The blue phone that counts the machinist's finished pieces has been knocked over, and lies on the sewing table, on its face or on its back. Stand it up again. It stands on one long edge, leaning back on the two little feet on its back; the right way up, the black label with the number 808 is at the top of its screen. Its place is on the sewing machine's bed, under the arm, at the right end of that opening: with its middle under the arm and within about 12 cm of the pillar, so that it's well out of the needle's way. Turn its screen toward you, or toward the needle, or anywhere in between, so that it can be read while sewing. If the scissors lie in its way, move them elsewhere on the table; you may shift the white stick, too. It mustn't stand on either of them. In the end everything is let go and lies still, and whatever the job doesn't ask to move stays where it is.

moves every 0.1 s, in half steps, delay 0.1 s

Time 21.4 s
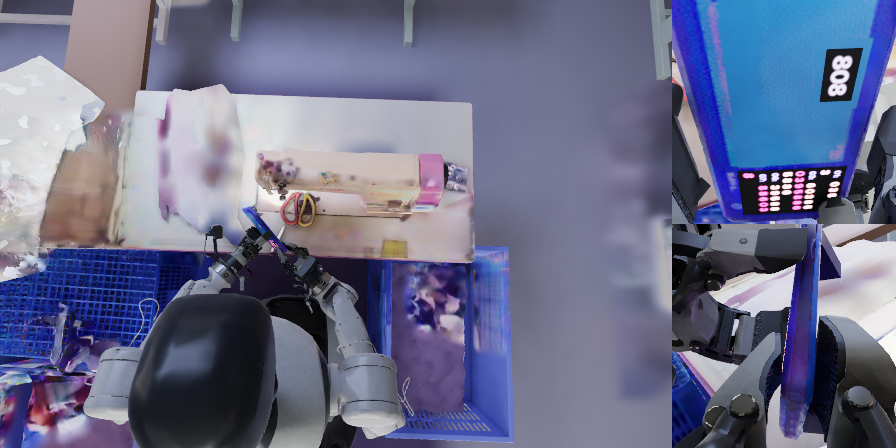C582 R455780270428480566562521575016e527767158 L447781281564519574542410486091e360757170

R507498504 L497506501
R507498504 L497506501
R505498503 L497506501
L497504501
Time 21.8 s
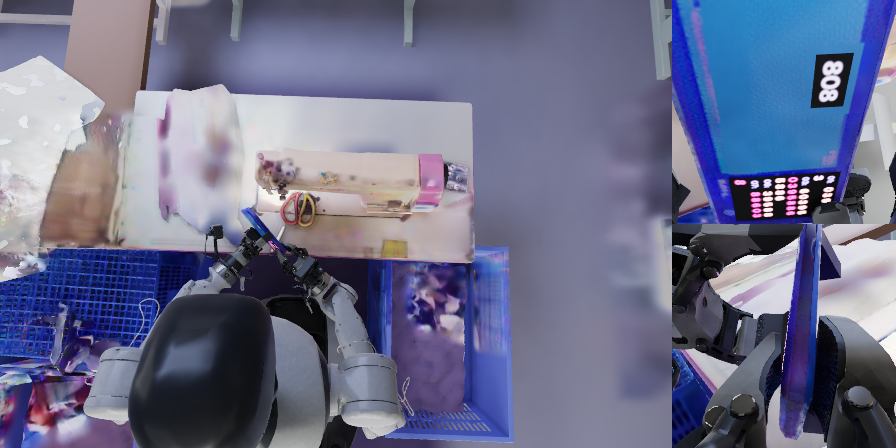C582 R454780270428480566562521575016e527767158 L447781281564519574542410486104e359757170

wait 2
L480494479
L459488456
L462490458
L455494466
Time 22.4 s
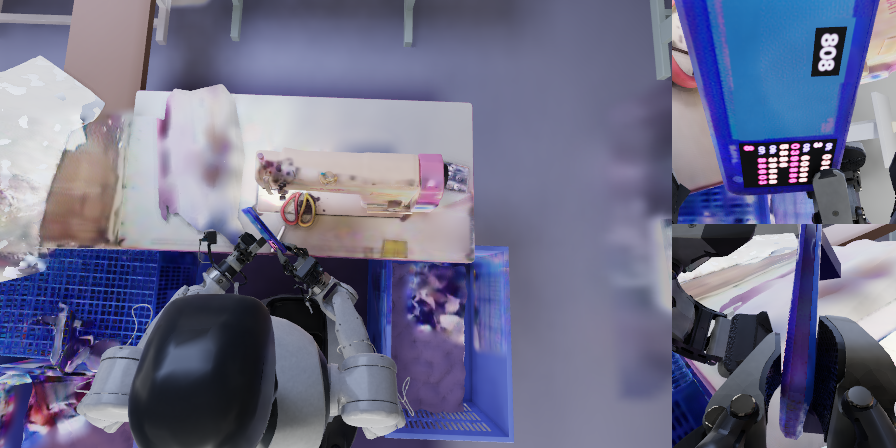C582 R455780270428479566563521575016e527767158 L443780276564519574543411486104e355753166

L443490467
L450494474
R529506499491500495490 L450496479
R559512496485498491490 L440494482
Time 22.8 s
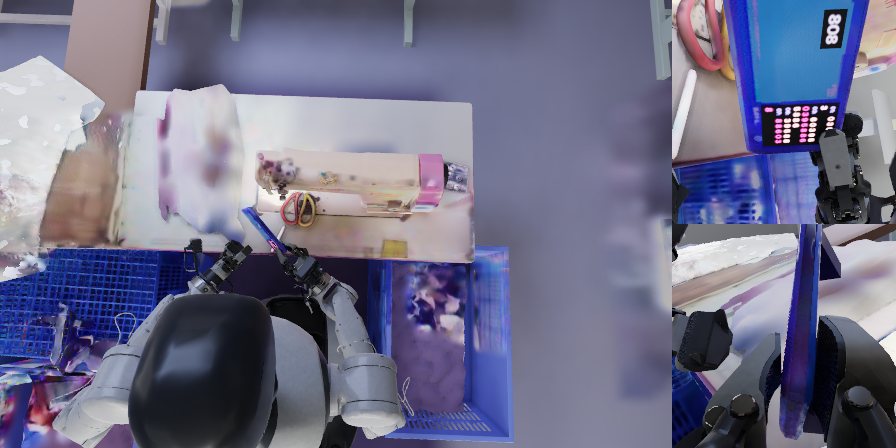C582 R456780270428481566563522575016e528766157 L433779270564519574542410486104e349744161

R560512494486498492490 L443498486e481460477
R559512492485498491490 L472500492e496482483
R566514491481498488490 L493498496
R560512494486498489490 L501496498
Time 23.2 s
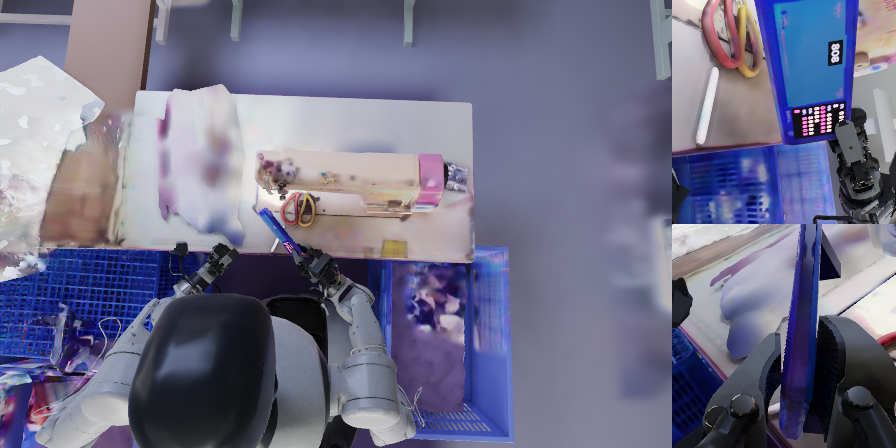C582 R468783269426493567563528572016e535762154 L425778268564520574543411487104e345738158

R559512496486500489490
R565514498483502490490
R559512499486502492490
R559516508486506492490
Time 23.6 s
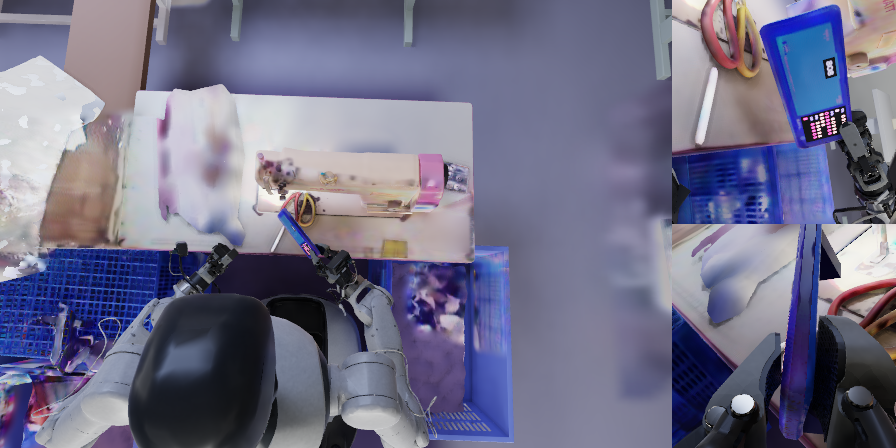C582 R480785269427505568566532568016e542758152 L425778268564520574543411487104e345737158

R562518517485512491490e527484498
R555514517488512493490
R546512528491518495490
R547516545493528496490
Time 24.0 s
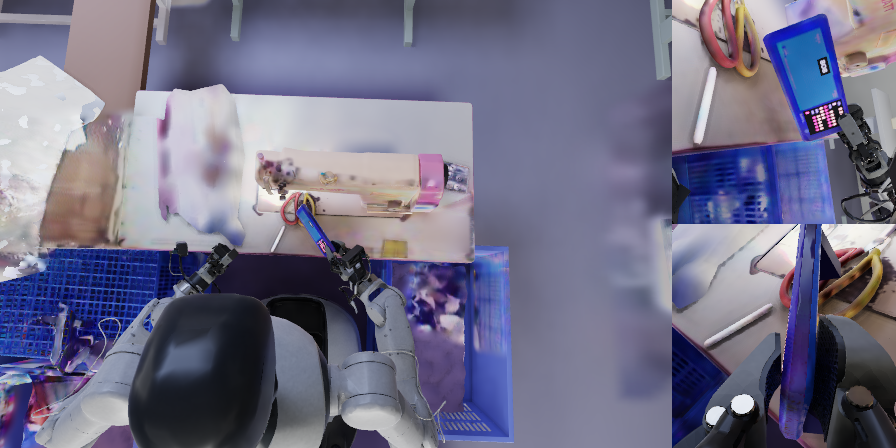C582 R492789272433515573573534559016e546756151 L425778268564520574543411487104e345737158

R528506534498520499490
R521508539500522500490
R526512553497530501490
R518510567499528502490
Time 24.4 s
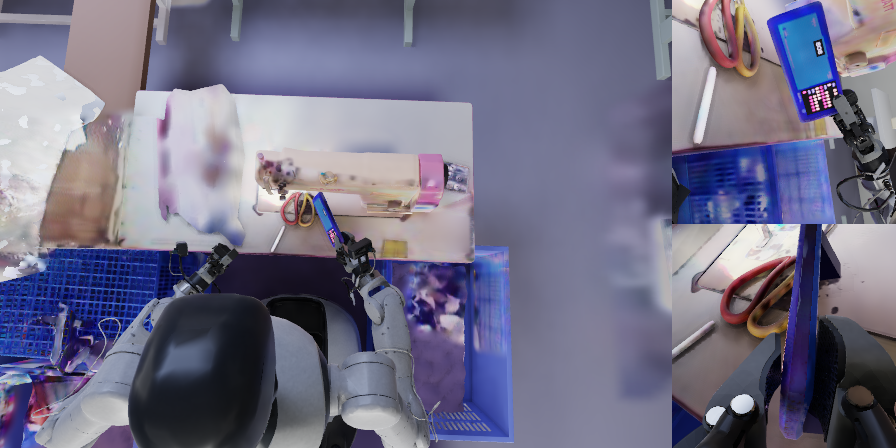C582 R499791281448518584583534544016e541759152 L425778268564520574543411487104e345737158

R505510571500522500490
R500506561500516500490
R493504554501508503490
R489506552501504503490
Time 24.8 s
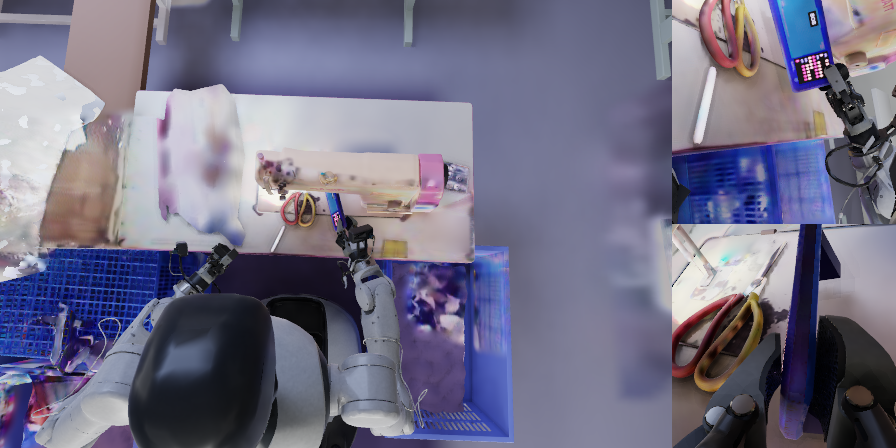C582 R502793293461519590589535531016e534765159 L425778268564520574543411487104e345737158

R490506550500504500490
R492502540
R491506530
R494512522e483510520
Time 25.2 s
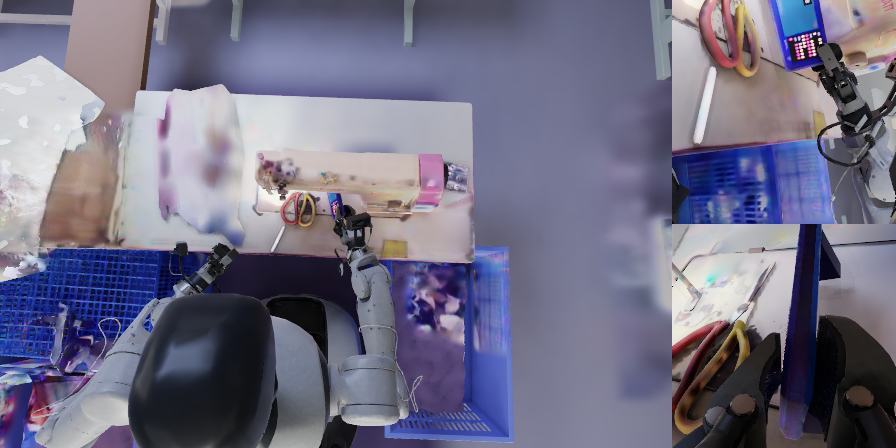C582 R500794302463518591589535529016e531769166 L425778268564520574543411487104e345737158

R494512517500502500490e482508515
R496510514
R495508511
R495508511
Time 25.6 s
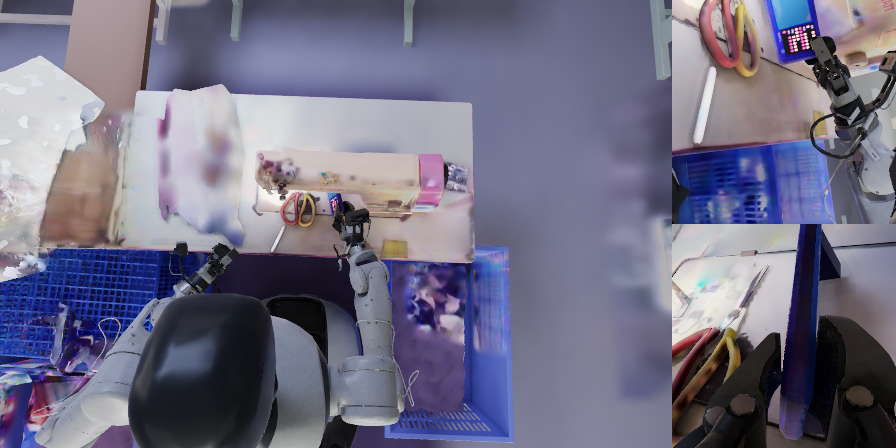C582 R500796305464518592589535528016e529771169 L425778268564520574543411487104e345737158

R495506511
R494506510
R495504509
R495502504
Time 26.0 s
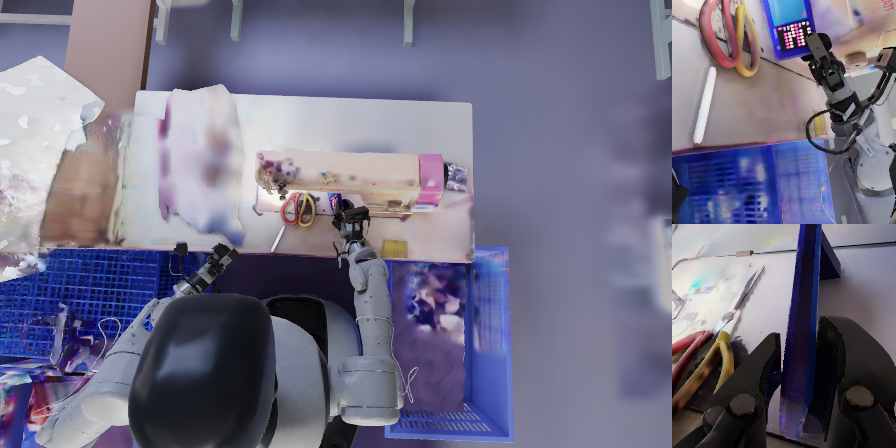C582 R500798307464518592589535528016e529771171 L425778268564520574543411487104e345737158

R496500502
R496500500
hold
hold
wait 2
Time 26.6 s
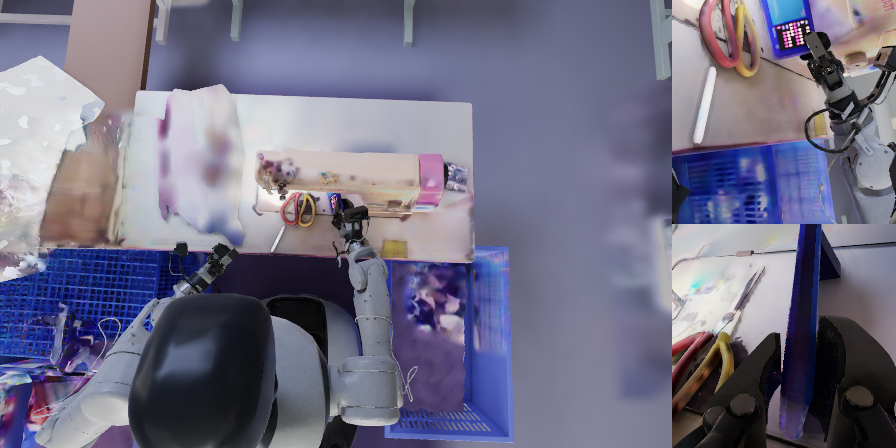C582 R499798307464518591589535528016e529771172 L425778268564520574543411487104e345737158

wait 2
R500502500500502500527
R500504500500502500527
R500506500498500499522
R501508498498500499506
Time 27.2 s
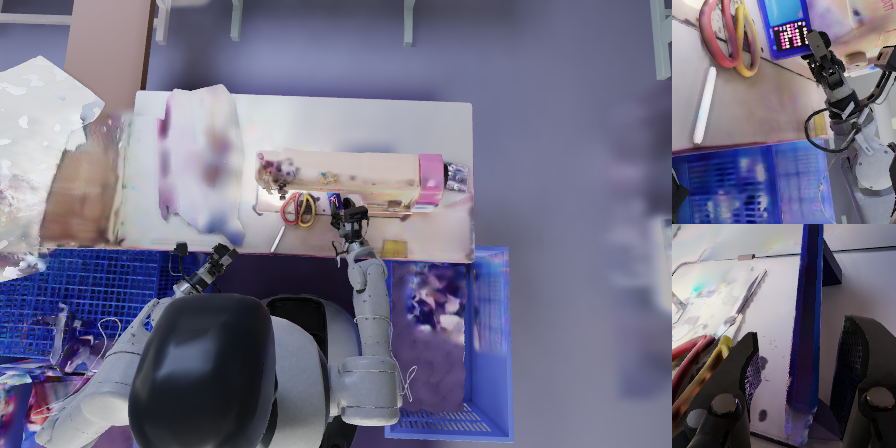C582 R499797308464517592589535528039e528771171 L425778268564520574543411487104e345737158

R512502472
R523496444
R529496433
R520502451
